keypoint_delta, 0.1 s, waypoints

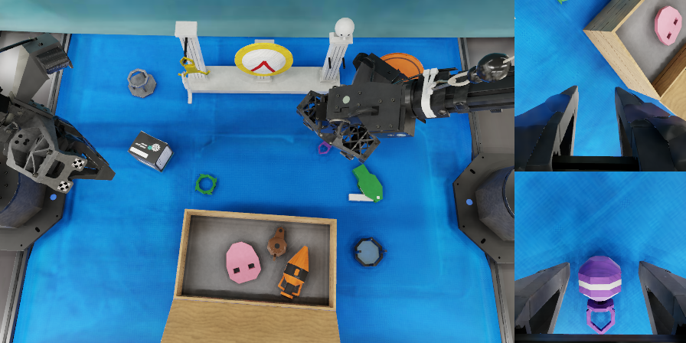R 151 665 268, 17 97 19, 75 0 -66, 49. L -218 481 147, 58 81 -12, 61 -52 -60, 25. Camera 687, -1 96 28, 100 1 0

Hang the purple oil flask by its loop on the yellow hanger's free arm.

R496503500499500503506498497 L500499500503498498498503503
